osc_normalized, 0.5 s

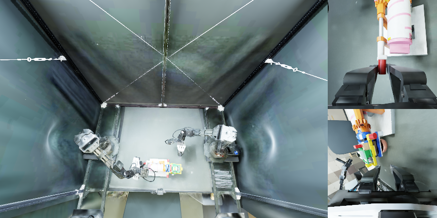R -57 -147 97, -73 12 -67, 65 -18 -74, 30. L -123 137 128, 35 -49 -79, -91 2 -42, 13. Camera -196 16 1252, 43 -2 -90, 1 -100 3

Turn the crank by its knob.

[0.000, 0.000, 0.000, 0.000, 0.000, 0.000, 0.06, -0.037, 0.002, -0.117, 0.000, 0.000, 0.000, 1.00]
